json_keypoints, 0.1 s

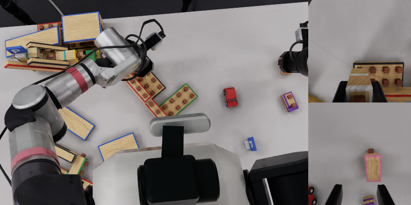R 339 -447 109, 25 8 -97, -10 -99 -11, 48. L 398 36 97, 16 -22 -96, -82 -57 -1, 31. Camera 82 21 1224, 15 -2 -99, -10 -100 0
{"right": {"points": [308.9, -456.8, 224.6, 342.2, -413.7, 112.4, 335.5, -481.0, 105.2]}, "left": {"points": [379.6, 61.4, 212.4, 377.7, 21.0, 96.6, 419.3, 50.2, 96.8]}}

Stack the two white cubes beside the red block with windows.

{"right": {"points": [312.1, -467.7, 193.9, 343.0, -431.7, 78.5, 342.2, -500.1, 77.3]}, "left": {"points": [378.4, 60.6, 211.7, 388.6, 28.8, 96.0, 405.0, 40.3, 96.0]}}
